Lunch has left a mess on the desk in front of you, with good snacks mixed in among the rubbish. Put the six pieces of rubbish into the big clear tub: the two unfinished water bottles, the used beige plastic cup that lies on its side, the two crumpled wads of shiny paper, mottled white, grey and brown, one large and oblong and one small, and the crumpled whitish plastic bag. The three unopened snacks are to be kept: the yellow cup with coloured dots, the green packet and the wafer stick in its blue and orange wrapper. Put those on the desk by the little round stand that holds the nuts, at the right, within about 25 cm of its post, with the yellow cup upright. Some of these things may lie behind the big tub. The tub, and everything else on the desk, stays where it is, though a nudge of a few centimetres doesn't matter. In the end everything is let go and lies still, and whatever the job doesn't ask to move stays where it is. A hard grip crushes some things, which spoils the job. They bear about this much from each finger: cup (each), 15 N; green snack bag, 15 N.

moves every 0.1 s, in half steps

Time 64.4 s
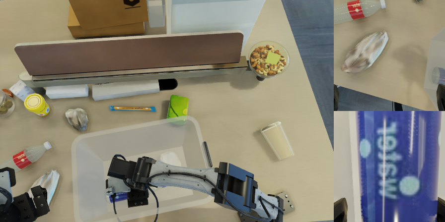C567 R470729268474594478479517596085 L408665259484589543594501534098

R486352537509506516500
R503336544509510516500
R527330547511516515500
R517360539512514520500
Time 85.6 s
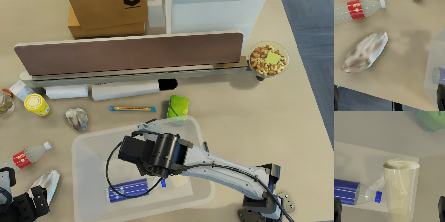C567 R495684293493595531591494540097 L408665259484589543594501534098

R486382548505494549500
R495380552506498552500
R503374555505502553500
R520388559505506549500
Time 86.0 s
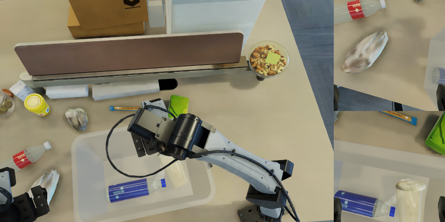C567 R492670305470589535591516538097 L408665259484589543594501534098

R532406562503512544500
R541424556502512535500
R548452555499514525500
R549470557498514521500
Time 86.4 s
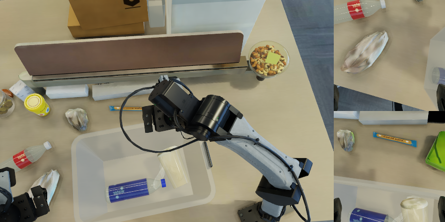C567 R496661316459582540590530531097 L408665259484589543594501534098

R553480563497516518500
R543478540499510515500
R539478538497508514500
R539478545497508514500
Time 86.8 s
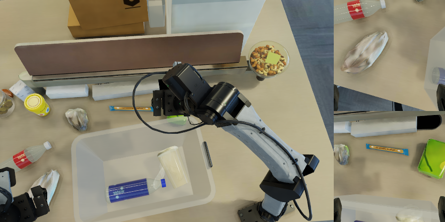C567 R502662327459581542591535520097 L408665259484589543594501534098

R545480562496510516500
R533482547499506513500
R523490547499504513500
R520500555496504511500
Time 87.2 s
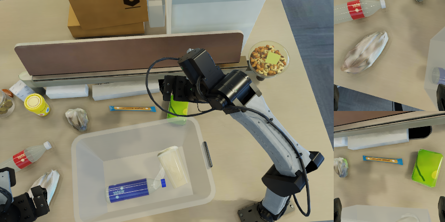C567 R509662337458580544591540513097 L408665259484589543594501534098

R527510570494508510500
R519510557495506507500
R513516550494504504500
R510520551494504504500
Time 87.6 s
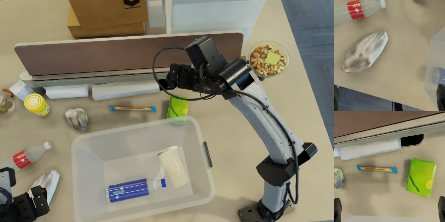C567 R512666347460581543591541506097 L408665259484589543594501534098

R519532561491508501500
R518528543491506501500
R509540523491504495500
R502550507491504490500
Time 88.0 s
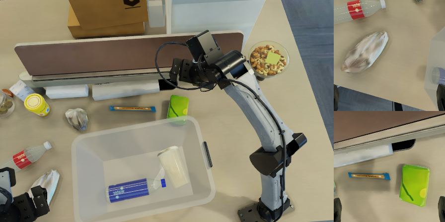C567 R515673354464584541592539500097 L408665259484589543594501534098

R501570503487508484500
R505566504486508486500
R498578493486510482500
R495580479484510479500
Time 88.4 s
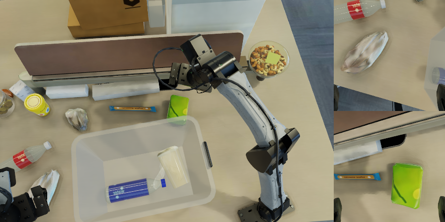C567 R515683354473589536595531495097 L408665259484589543594501534098

R490586470483510476500
R493570478486508482500
R498572478486510480500
R497574473486512480500
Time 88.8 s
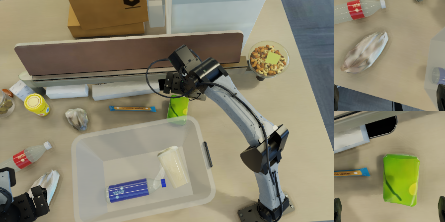C567 R513694351483594531597521490097 L408665259484589543594501534098

R495582468485512477500
R494572472486510480500
R499564480489510483500
R503552486492508486500
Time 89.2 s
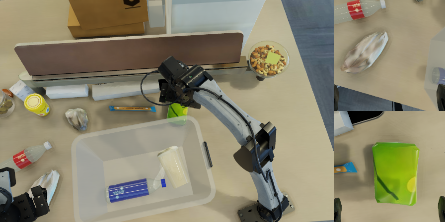C567 R512704347493597525598511486097 L408665259484589543594501534098

R504548489494508489500
R502544490495506492500
R499540491497506492500
R498534493496504494500
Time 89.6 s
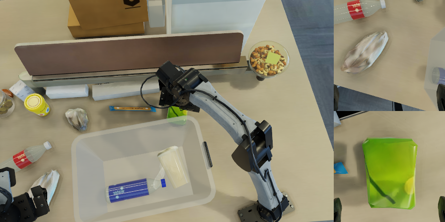C567 R512709346497597522598507484097 L408665259484589543594501534098

R498532493498504495500
R498530493498504495500
R498530493496504494500
R498528493496504494500
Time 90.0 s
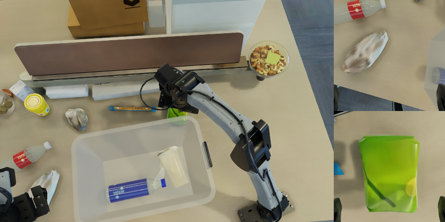C567 R512713345499598521598505483097 L408665259484589543594501534098

R500524494498502495500
R500514496
R500508496
R500508496
R500508496
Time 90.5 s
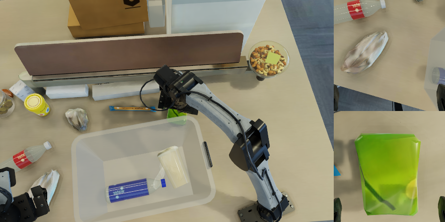C567 R512714345500598520598504483097 L408665259484589543594501534098

R500508496
R499506497
hold
hold
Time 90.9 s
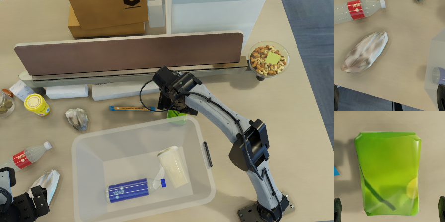C567 R511715345501598520598503482097 L408665259484589543594501534098

hold
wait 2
R502510501500496500500
R502518501500492500500
R504522501498492499500
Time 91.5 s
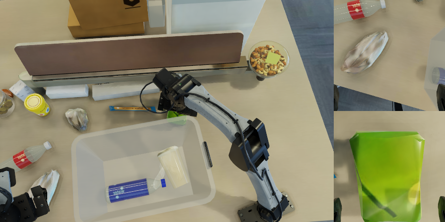C567 R511718345501598520598503482097 L408665259484589543594501534098

R505516504500494500500
R503516508
R506518507
R505516508
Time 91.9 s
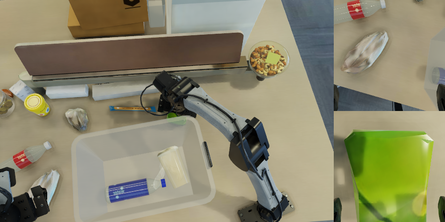C567 R511722345501598521599503483097 L408665259484589543594501534098

R505518508
R505526508
R507534509
R510534508
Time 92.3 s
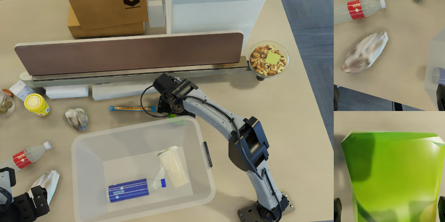C567 R510726346500598522599504484097 L408665259484589543594501534098

R510530508
R509524510
R511520511
R511520511
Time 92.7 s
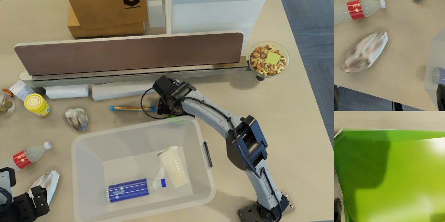C567 R510730346500598521599503485097 L408665259484589543594501534098

R511516511
R509514510498498499495
R506512511498498499495
R509508510498498499495
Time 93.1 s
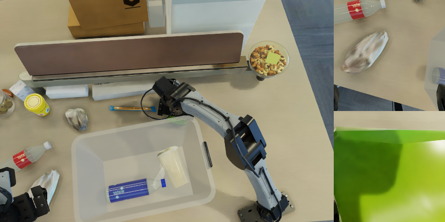C567 R510732346500598521599503485093 L408665259484589543594501534098

R509504510
R508498512
R506498511
R506498511
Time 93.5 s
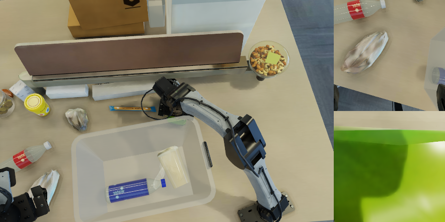C567 R511733347501598521599502485091 L408665259484589543594501534098

R505498510
R502496507
R499496504
R495494502
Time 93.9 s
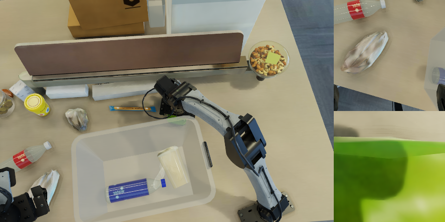C567 R512733347501598520599502486091 L408665259484589543594501534098

R495494502
R495494502
R496496500
hold
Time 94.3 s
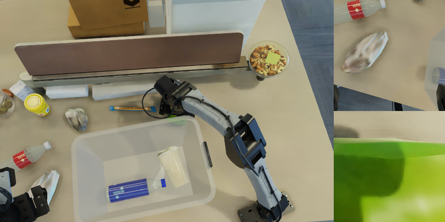C567 R511733348500598520599503486091 L408665259484589543594501534098

R500498500499502502495
R500498500499502502495
R500498500500500500495
R500498500500500500495
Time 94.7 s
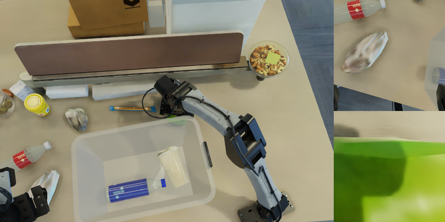C567 R511733348500598520599503486084 L408665259484589543594501534098

R500498500500500500495
R500498500500500500495
R500500500500500500495
R500500500500500500495
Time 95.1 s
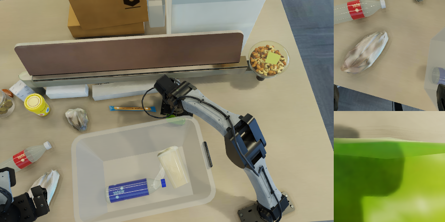C567 R511733348500598520599503486078 L408665259484589543594501534098

R500500500500500500495
R502500501500500500495
R500500500500500500495
R500500500500500500495
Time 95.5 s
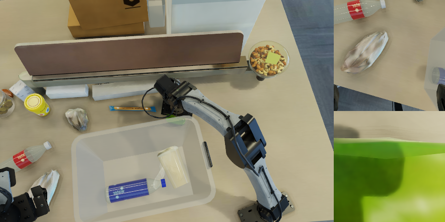C567 R511733348500598520599503486073 L408665259484589543594501534098

R500500500500500500495
R500500500500500500495
R500500500500500500495
R500500500500500500508
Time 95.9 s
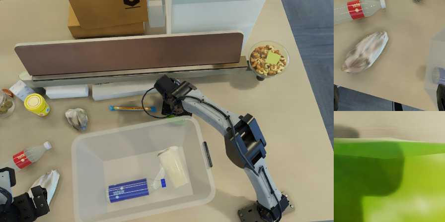C567 R511733348500598520599503486071 L408665259484589543594501534098

hold
hold
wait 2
R496480505502500501500
R492460510505500504500
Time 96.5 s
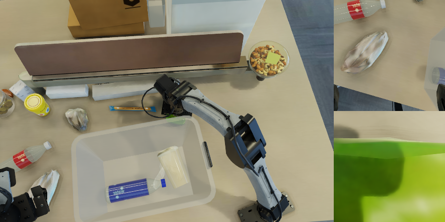C567 R511732348500598520599503486071 L408665259484589543594501534098

R509434516502498505500
R528418515499496504500
R555426513496492500500
R569436511496488500500
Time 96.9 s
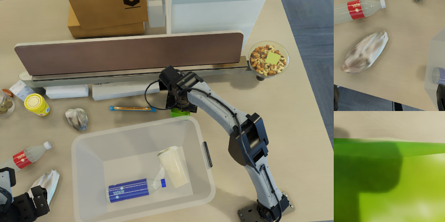C567 R517725350501599516599501486071 L408665259484589543594501534098

R577440501494484500500
R555440495499486504500
R559444492503484503500
R568454485503480503500
